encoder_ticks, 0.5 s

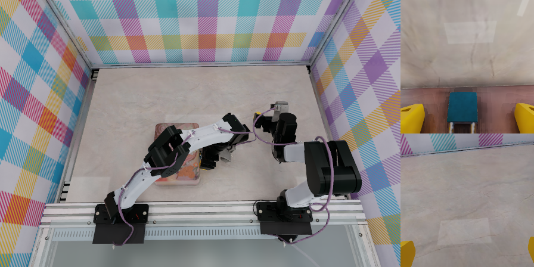R joints 3 89 22 43 0 4, 384 -293 90, 91 2 -42, -1 -100 -6, 94. L joints -60 141 117 -90 -15 29, 225 -2 37, 2 47 -88, -100 5 0, 78. Camera -121 -3 913, 45 1 -89, -1 -100 -1
2081,3065,2299,2533,2053,2095,94,1369,3658,3382,1024,1880,2381,78

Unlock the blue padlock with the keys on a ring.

2081,3065,2299,2533,2053,2095,94,1376,3661,3387,1022,1886,2372,32
